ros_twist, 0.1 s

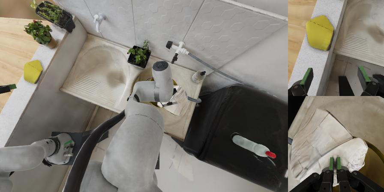R 355 -477 149, -26 -26 -93, -28 94 -18, 9. L 351 359 395, 48 0 -88, -1 -100 -1, 91. Camera 232 -336 929, 16 3 -99, 4 -100 -2

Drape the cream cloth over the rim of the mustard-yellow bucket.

right_twist: {linear: {x: 0.000, y: 0.000, z: 0.000}, angular: {x: 0.02, y: 0.00, z: -0.01}}
right_gripper: {position: 0.000}
left_twist: {linear: {x: 0.000, y: 0.000, z: 0.000}, angular: {x: 0.00, y: 0.00, z: 0.00}}
left_gripper: {position: 0.091}
